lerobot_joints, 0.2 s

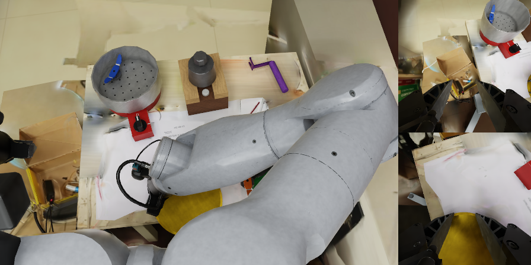R joints -18 -46 -35 -115 72 33 -17, 258 -51 14, 13 32 -94, 93 -36 1, 43. L joints -6 -13 36 -130 -116 26 45, 343 222 139, 40 -8 -91, -21 -98 0, 47. Camera -19 -193 876, 44 3 -90, -8 -99 -7
{"right_j1.pos": -18.1, "right_j2.pos": -45.7, "right_j3.pos": -34.7, "right_j4.pos": -115.0, "right_j5.pos": 72.3, "right_j6.pos": 32.6, "right_j7.pos": -17.5, "right_grip.pos": 52, "left_j1.pos": -6.1, "left_j2.pos": -13.3, "left_j3.pos": 36.5, "left_j4.pos": -129.6, "left_j5.pos": -115.8, "left_j6.pos": 25.7, "left_j7.pos": 45.0, "left_grip.pos": 57}

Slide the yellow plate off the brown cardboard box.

{"right_j1.pos": -16.9, "right_j2.pos": -40.6, "right_j3.pos": -37.8, "right_j4.pos": -117.2, "right_j5.pos": 68.7, "right_j6.pos": 31.5, "right_j7.pos": -15.4, "right_grip.pos": 52, "left_j1.pos": -6.1, "left_j2.pos": -13.2, "left_j3.pos": 36.4, "left_j4.pos": -129.7, "left_j5.pos": -115.7, "left_j6.pos": 25.7, "left_j7.pos": 44.9, "left_grip.pos": 58}
